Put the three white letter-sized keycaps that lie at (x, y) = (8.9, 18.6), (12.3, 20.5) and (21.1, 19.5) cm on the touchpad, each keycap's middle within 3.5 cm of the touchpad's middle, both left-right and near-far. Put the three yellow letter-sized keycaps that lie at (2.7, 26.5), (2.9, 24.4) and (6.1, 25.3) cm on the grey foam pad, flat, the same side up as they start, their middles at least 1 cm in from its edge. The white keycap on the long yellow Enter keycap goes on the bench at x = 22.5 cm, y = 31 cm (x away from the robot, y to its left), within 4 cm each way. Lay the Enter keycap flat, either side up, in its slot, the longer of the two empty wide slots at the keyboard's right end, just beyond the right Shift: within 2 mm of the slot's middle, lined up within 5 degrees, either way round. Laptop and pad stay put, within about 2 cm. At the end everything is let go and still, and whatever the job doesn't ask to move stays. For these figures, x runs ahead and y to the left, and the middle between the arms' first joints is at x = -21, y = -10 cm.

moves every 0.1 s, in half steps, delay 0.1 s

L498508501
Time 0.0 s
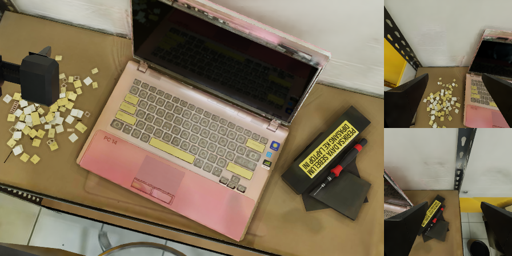C574 R591654289517567572597502475085 L440649327520562576597499475087

L492534501496498502500
L486564502491498504500
L478594499487498506500
L471618493485498507500
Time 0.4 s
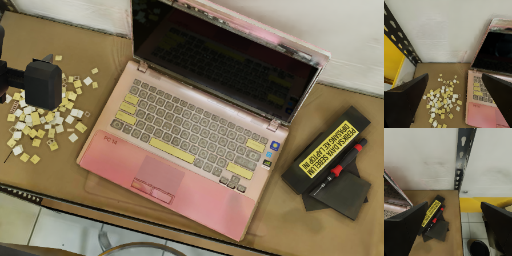C574 R591655289517567572597502475085 L437661327518566572597499476087

L466634482483498506500
L465642470483498506500
L464642459482498504500
L465636452482498504500
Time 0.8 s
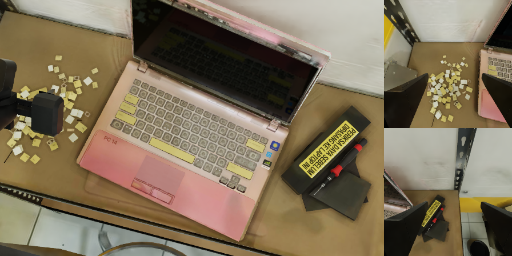C574 R591655289517567572597502475085 L431685322515575565597500477087

L470620448484498503500
L476598447488498503500
L483574457492498501500
L490544472494498501500
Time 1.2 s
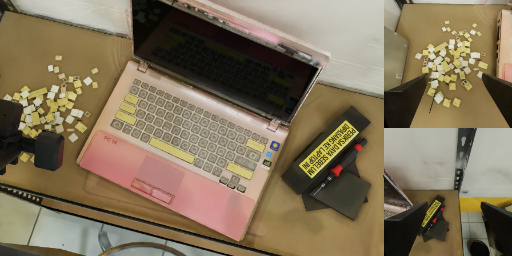C574 R591655289517567572597502475085 L425710309513582556598499478087

L495516489
hold
hold
hold
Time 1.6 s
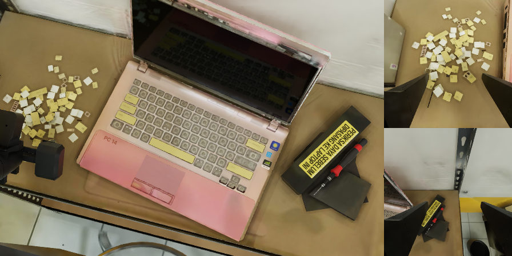C574 R591655289517567572597502475085 L425712308513582555598499479087

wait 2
L501504502500500500460
L501508502500500500460
L501510502500502500460
L500506500500502500471
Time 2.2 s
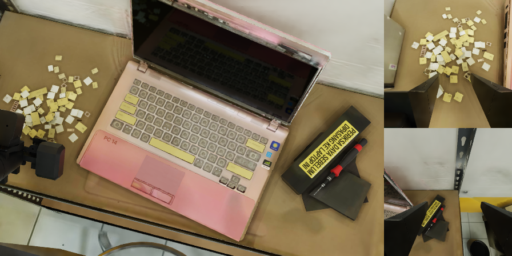C574 R591655289517567572597502475085 L425712308513582555598499479038

L500506500500500500493
L500508500
L500510500
L500508500
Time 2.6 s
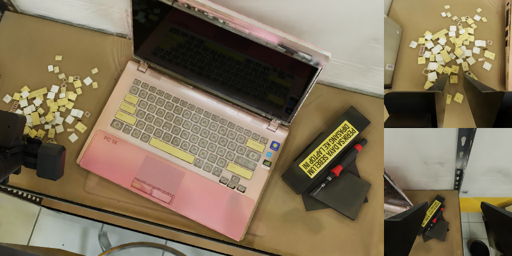C574 R591655289517567572597502475085 L425714308514582555598499478021

L500508500
L500510500
L500510500
L500506500
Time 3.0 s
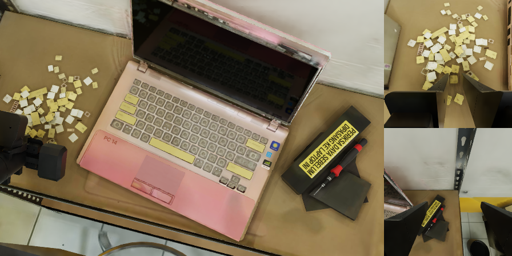C574 R591655289517567572597502475085 L425715308514582555598499478020

L500506500
L500510500
L500510500
L499510498
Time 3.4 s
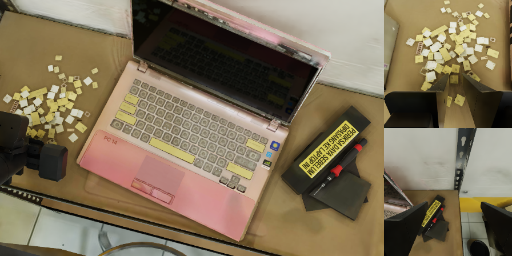C574 R591655289517567572597502475085 L425717309514582555598499478020

L500508500
L499508498
L500504500
L500504500
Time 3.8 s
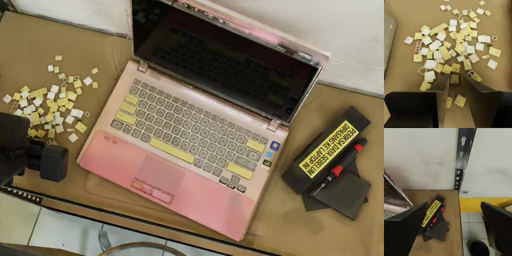C574 R591655289517567572597502475085 L425718308514582555598499478020

L500500500
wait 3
L500500500500500500490
L500500500500500500490
hold
hold
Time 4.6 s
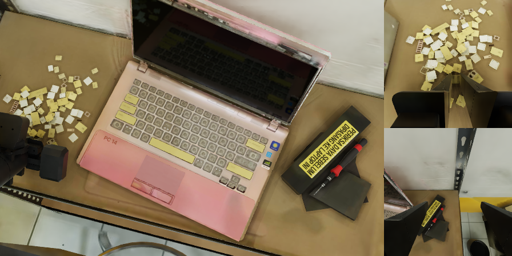C574 R591655289517567572597502475085 L425718309513582556598500479011

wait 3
L500484500
L502470499
L526446495498496510500
L551434486496492521500
L572428479494486531500
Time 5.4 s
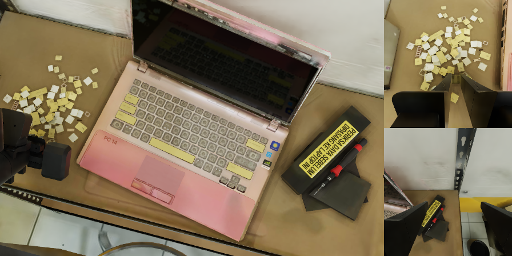C574 R591655289517567572597502475085 L430709307506584554598506480011

L583428476492486536500
L553454485497490523500
L514484496500496509500
hold
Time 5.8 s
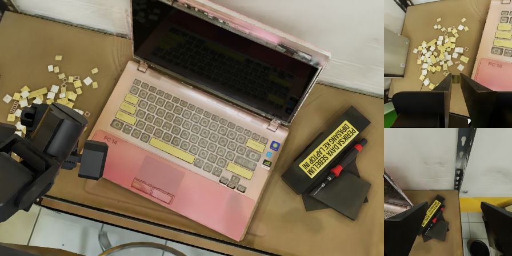C574 R591655289517567572597502475085 L440700305488585552597522486011

hold
hold
hold
L508496503501502497500
L530492513501508497500
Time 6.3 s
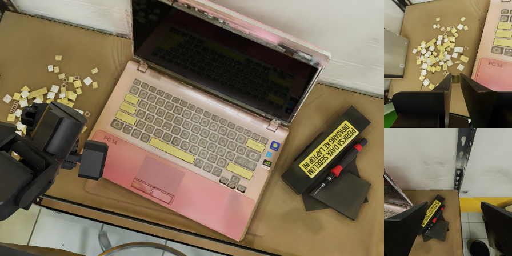C574 R591655289517567572597502475085 L440700305489585551596522485011

L564484526500518496500
L599480539500528491500
L631476542501536488500
L660476540502542486500
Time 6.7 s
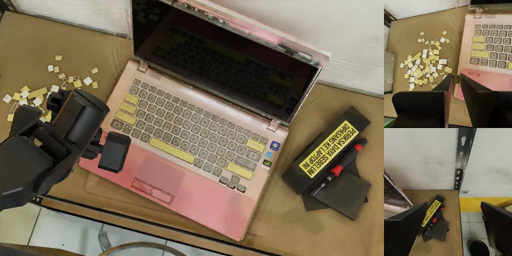C574 R591655289517567572597502475085 L455697310500585552594517472011

L686482533502546486500
L709488520502552486500
L722496501502556484500
L729506478503558483500
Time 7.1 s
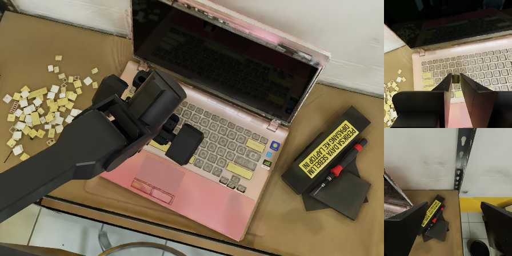C574 R591655289517567572597502475085 L493695316525584549581509442011

L730518456503558483500
L724526432503558483500
L707532414502556484500
L685538399502552484500
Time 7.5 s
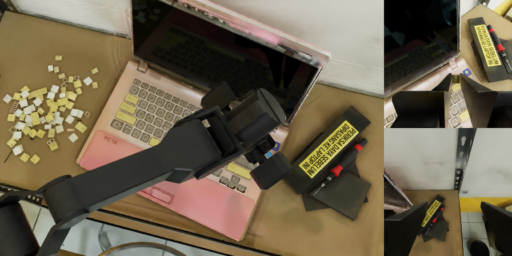C574 R591655289517567572597502475085 L544701304554578531548502412011

L657540396502546486500
L630538400503540488500
L600534411502534490500
L570526431500526491500
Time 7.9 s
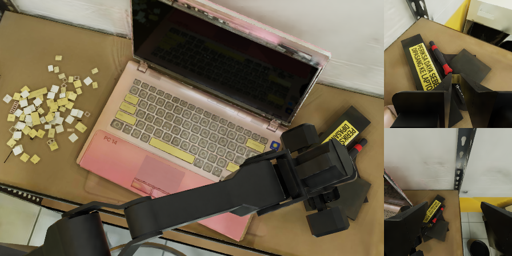C574 R591655289517567572597502475085 L569709286567573516524499403011

L540514458499516494500
L515504485
hold
hold
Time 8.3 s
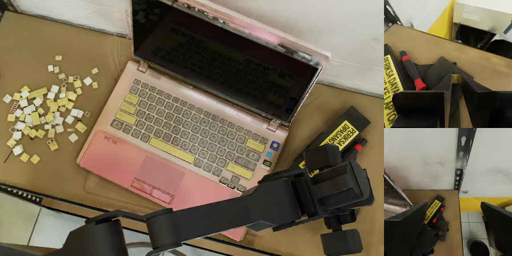C574 R591655289517567572597502475085 L576712279570571509514498401011

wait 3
L500508500
L501518502
L501516502
L500514500
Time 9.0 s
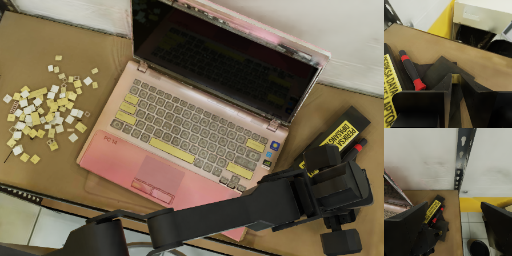C574 R591655289517567572597502475085 L576714279570570509514498401011

L500506500502498499509
L499502498502500499509
L499504498500500500505
hold
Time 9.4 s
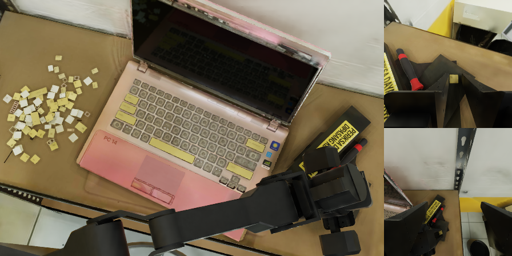C574 R591655289517567572597502475085 L576715279571570509514499401021

L499486503
L501472502
L471448500493504499500
L446432496488510497500
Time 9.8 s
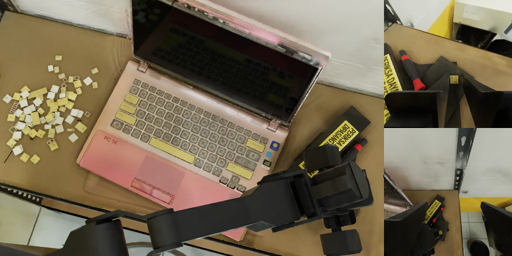C574 R591655289517567572597502475085 L575712279571570509514498401020

L419426495482516495500
L408428495479518492500
L441456496487510495500
L482484499
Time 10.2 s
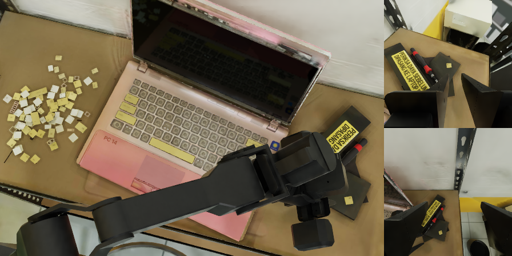C574 R591655289517567572597502475085 L561697278574567494505485401020

hold
hold
hold
hold
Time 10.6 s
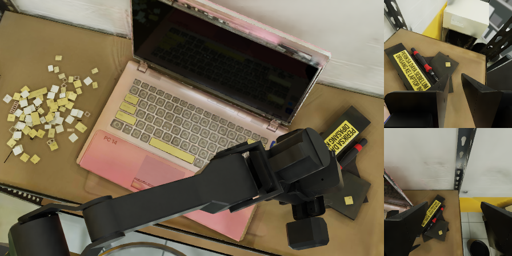C574 R591655289517567572597502475085 L560696278574567493505485401020

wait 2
L494500507
L475500531501496502500
L444502567504490505500
L416500597505484506500
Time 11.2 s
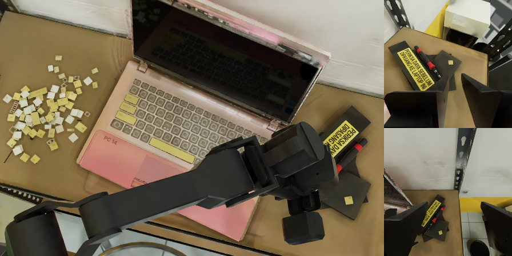C574 R591655289517567572597502475085 L556696282574568495507485401020

L387504614506478508500
L357506621507474510500
L330508620506472513500
L308512610505470515500
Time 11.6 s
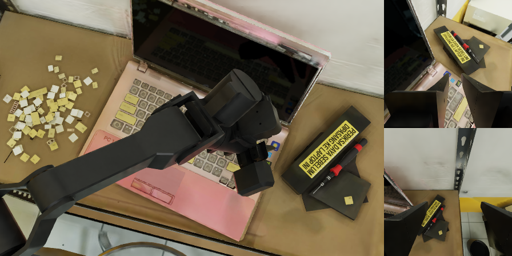C574 R591655289517567572597502475085 L532696305569572509523490403020

L289518592503468516500
L281524568502466514500
L278528538500466515500
L284534512498466516500
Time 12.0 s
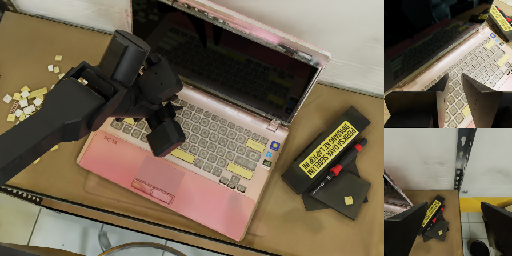C574 R591655289517567572597502475085 L484699322556578527548496412020

L297536484498468514500
L314542463497470512500
L338544448496472511500
L365544438495474509500
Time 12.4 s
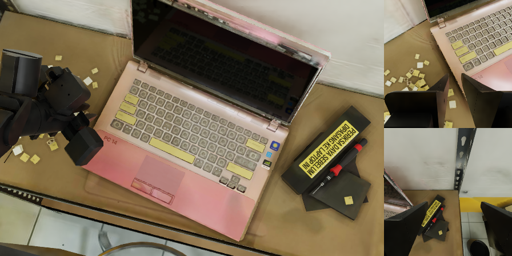C574 R591655289517567572597502475085 L450705317544583535563499423020

L390540435494476507500
L416536439494478505500
L437532447495484504500
L458526460497488503500
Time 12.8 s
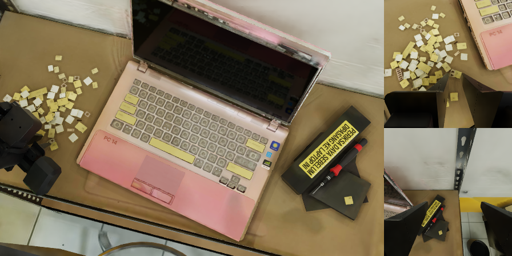C574 R591655289517567572597502475085 L430713305535586538575499434020

L476514476498492501500
L492506488
hold
hold
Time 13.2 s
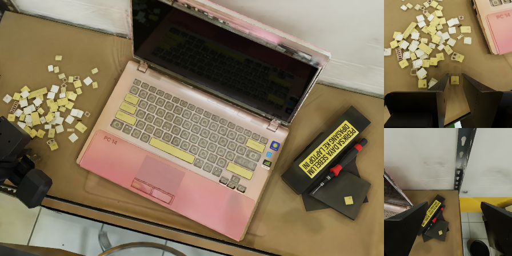C574 R591655289517567572597502475085 L426715300533586539578499437020

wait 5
L500504500
L500506500500502500500
L501508502
L501510502
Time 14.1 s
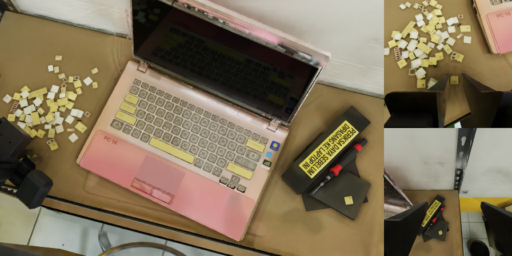C574 R591655289517567572597502475085 L426716300533586538577499437020

L500510500500502500500
L500508500
L500510500
L500506500
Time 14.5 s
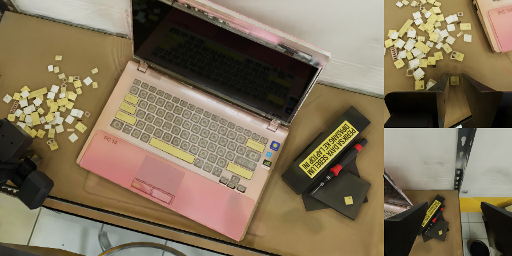C574 R591655289517567572597502475085 L426717301533586538577499436020

L499504498
L500504500
L500504500
L500500500
L500500500
L500498500
L499498498
hold
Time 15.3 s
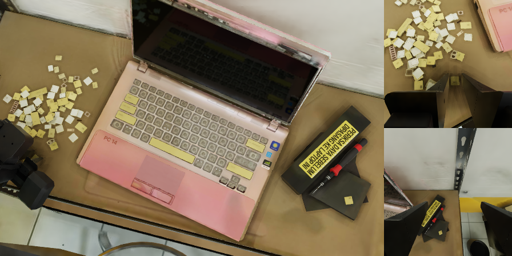C574 R591655289517567572597502475085 L426718300533586538577499436020

L500498500500500500490
L500500500500500500490
hold
hold
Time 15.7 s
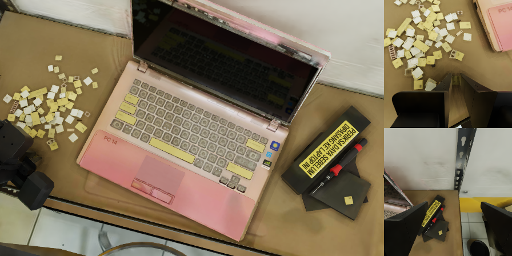C574 R591655289517567572597502475085 L426718300533586538577498436011

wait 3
L500484500
L500470500
L526448495504496509500
L552436488509494520500
L576428483513490529500
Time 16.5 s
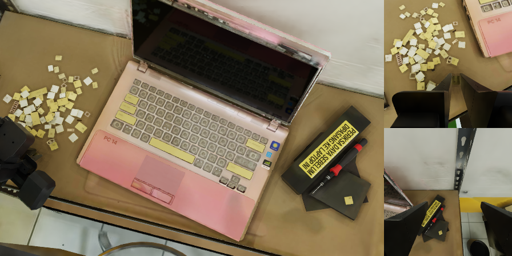C574 R591655289517567572597502475085 L430710300530587540577503436011

L584428482516488535500
L590426481516488536500
L588426482516486536500
L552454490512492523500
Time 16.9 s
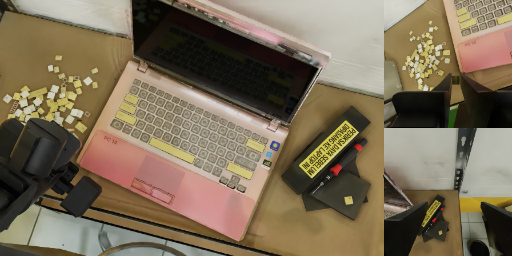C574 R591655289517567572597502475085 L449694296501586551576533443011

L516484497506496508500
hold
hold
hold
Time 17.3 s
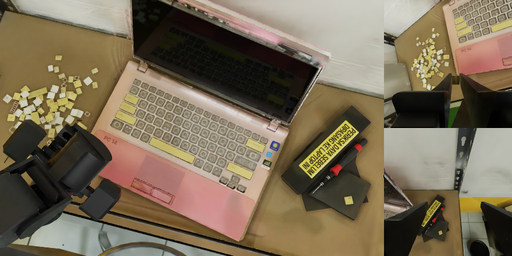C574 R591655289517567572597502475085 L450693296497585553576537446011

hold
L505498502499502498500
L523494507498504496500
L547486516499508494500
L572480524500510491500
L597476531501514487500
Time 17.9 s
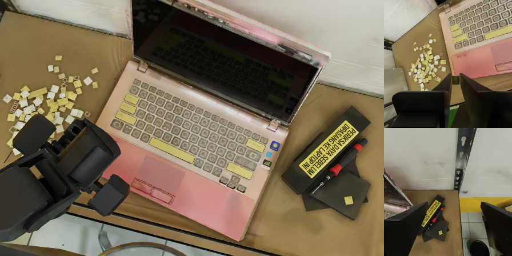C574 R591655289517567572597502475085 L457691298501585552575534443011

L620478532500518485500
L639480532499522483500
L657484528498524481500
L671492524498526481500
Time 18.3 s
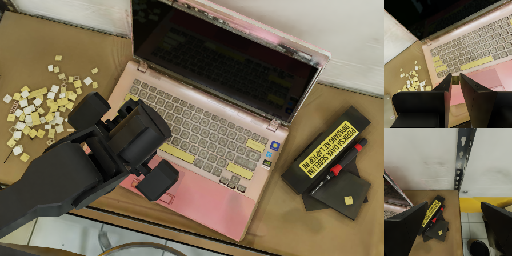C574 R591655289517567572597502475085 L482687304517585551570526434011

L681500513497526479500
L688508503497528479500
L689518492497530479500
L685528478497530479500
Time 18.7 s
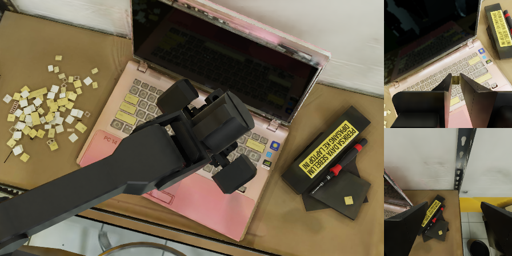C574 R591655289517567572597502475085 L523690307539581543558514420011

L678538466495528480500
L665542457495528480500
L650546448496526482500
L630548444497524484500
